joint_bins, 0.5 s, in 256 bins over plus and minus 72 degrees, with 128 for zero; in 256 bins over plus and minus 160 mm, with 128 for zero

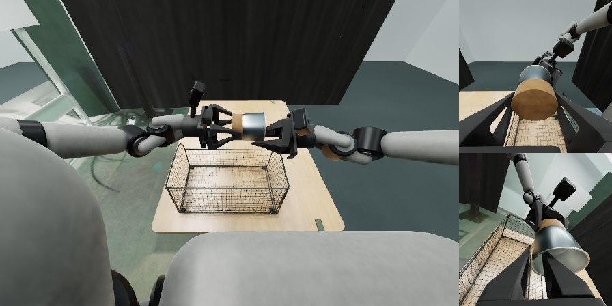R joints -62 71 -82 -119 27 -39 -22, 378 -10 242, 10 98 -15, 86 -1 51, 21. L joints -70 66 -90 -107 74 -35 -55, 407 40 261, -1 -100 0, -100 1 1, 69. Torso joints 382. Base. Camera 64 59 513, 70 0 -72, 0 -100 0

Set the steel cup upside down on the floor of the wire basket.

130 137 128 134 132 115 118 67 120 133 125 127 122 140 128 80 128 128 128 128
